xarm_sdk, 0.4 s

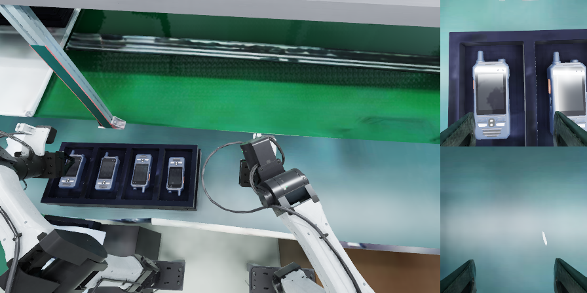R 298 -95 217, 49 1 -87, 1 -100 -1, 59. L 292 470 214, 48 0 -88, 2 -100 1, 60. Camera 76 11 837, 42 0 -91, 5 -100 2
right.set_servo_cartesian([297.8, -94.8, 217.3, -179.6, -29.6, 0.3])
right.set_gripper_position(508)
left.set_servo_cartesian([292.1, 469.8, 214.3, 179.2, -28.9, 1.6])
left.set_gripper_position(518)

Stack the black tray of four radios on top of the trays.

right.set_servo_cartesian([293.4, -98.4, 213.5, -180.0, -29.2, 1.3])
right.set_gripper_position(509)
left.set_servo_cartesian([291.2, 469.9, 214.2, 179.5, -29.1, 1.4])
